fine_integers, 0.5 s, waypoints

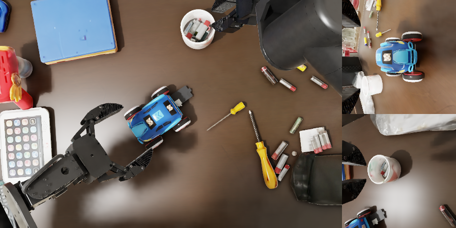R 501 -92 167, 4 42 -91, -100 9 0, 23. L 290 99 149, 39 -64 -66, 87 50 2, 101. Camera 296 -28 857, 2 8 -100, -9 -99 -8
50090,-9190,16670,-18815,20578,4135,2289,29010,9867,14945,11851,20249,-5111,10076

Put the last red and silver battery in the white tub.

done
